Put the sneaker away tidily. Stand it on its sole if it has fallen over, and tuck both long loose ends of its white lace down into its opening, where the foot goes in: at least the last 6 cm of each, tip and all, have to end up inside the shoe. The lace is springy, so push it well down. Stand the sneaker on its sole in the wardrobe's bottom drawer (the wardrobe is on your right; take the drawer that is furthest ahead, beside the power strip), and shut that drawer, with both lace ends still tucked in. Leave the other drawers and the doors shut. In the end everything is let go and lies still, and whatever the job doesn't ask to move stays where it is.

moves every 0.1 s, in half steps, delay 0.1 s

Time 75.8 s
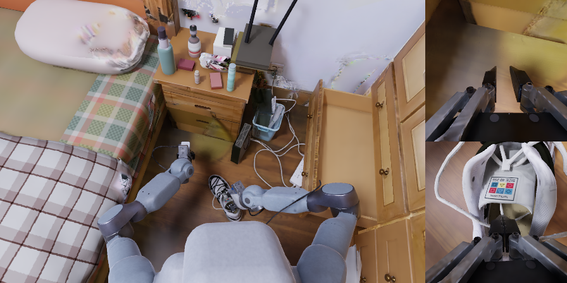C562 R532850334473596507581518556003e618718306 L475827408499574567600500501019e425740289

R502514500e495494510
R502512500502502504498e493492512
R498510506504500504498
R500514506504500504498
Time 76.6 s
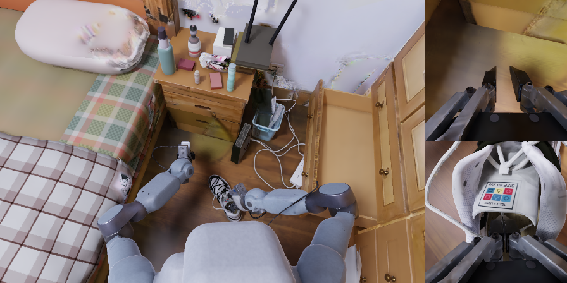C562 R531854336467594511580521557003e616719306 L475827408499574567600500501019e425740289

R502504496
R502504494
R502502494
R502502494
R502502496
R502502496
R502502496
R502502496
R502502496
R502502496498500500514
R502502498498500500506
hold
R504502500
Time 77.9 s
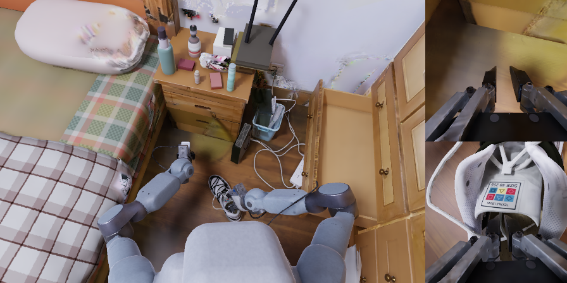C562 R530854336466594511579522557007e616719306 L475827408499574567600500501019e425740289

R504502500
hold
hold
hold
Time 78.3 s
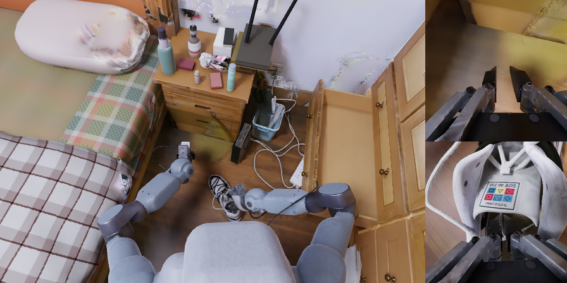C562 R530854336467594511579522557005e616719306 L475827408499574567600500501019e425740289

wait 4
R504500498
R504500498
R508492495
R513484491
R517472491502494500500
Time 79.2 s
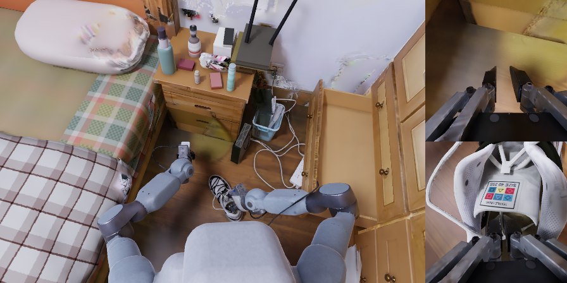C562 R531853335467594511579522557005e617718306 L475827408499574567600500501019e425740289

R514464495504490500500
R510462501504486498500
R506464502504482498500
R501476508504488500500
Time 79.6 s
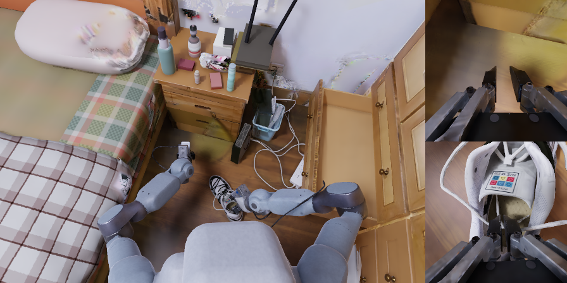C562 R535848332468594509575520563005e621714305 L475827408499574567600500501019e425740289

R499488510
R495494510
R495494512
R497494512
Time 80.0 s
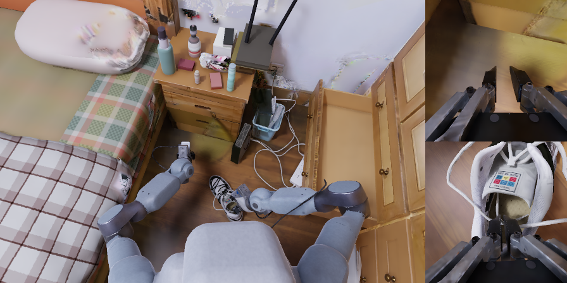C562 R535847332467594508572519566005e622712306 L475827408499574567600500501019e425740289

R497494510
R498496506
R498498504
hold
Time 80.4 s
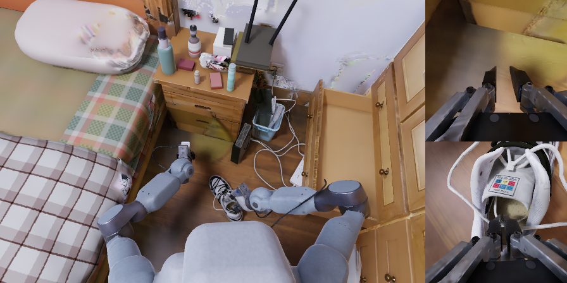C562 R535846333467594509572519566005e622712306 L475827408499574567600500501019e425740289

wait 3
R502500500502490498508
R506500500506478496508
R508500499506470494511
R510502497507466492507
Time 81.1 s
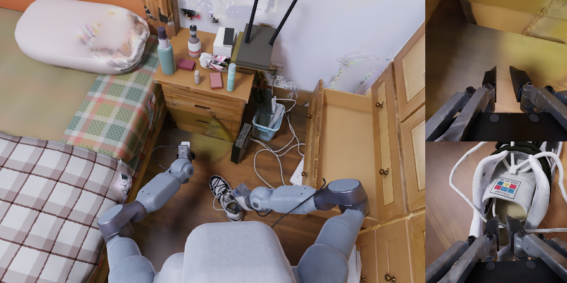C562 R535846333467594509565516574013e621711308 L475827408499574567600500501019e425740289

R510502499507466490507
R512502499507466490500
R510502501507464492500
R510502501507464492500e472472532
